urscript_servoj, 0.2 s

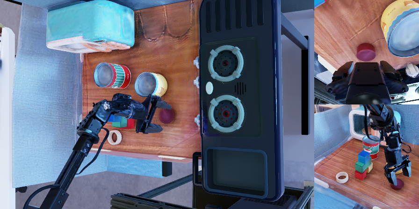R joints 0 22 15 -24 62 -54, 321 -53 46, -13 -36 -92, 92 -39 2, 51. Camera 364 -489 755, -2 53 -85, 3 -85 -53
servoj([0.0067, 0.3773, 0.2612, -0.4177, 1.0783, -0.9401])
rq_move(2)

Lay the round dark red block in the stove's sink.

servoj([0.0202, 0.3858, 0.2661, -0.4313, 1.0675, -0.9515])
rq_move(0)
